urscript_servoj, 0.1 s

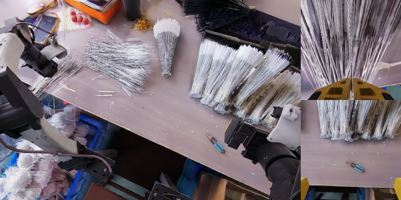R joints -12 76 99 -83 -7 -12, 276 -227 329, 52 2 -86, 4 -100 0, 94. L joints 47 115 86 -62 0 61, 248 465 58, -2 -2 -100, -22 -97 2, 1. Camera 150 -2 784, 21 8 -97, 42 -91 1
servoj([-0.2035, 1.3206, 1.7200, -1.4438, -0.1157, -0.2059]) # right
rq_move(0) # right
servoj([0.8287, 2.0119, 1.5000, -1.0870, 0.0044, 1.0587]) # left
rq_move(251) # left

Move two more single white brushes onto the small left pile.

servoj([0.8493, 2.0375, 1.4961, -1.0509, 0.0121, 1.0604]) # left
rq_move(255) # left
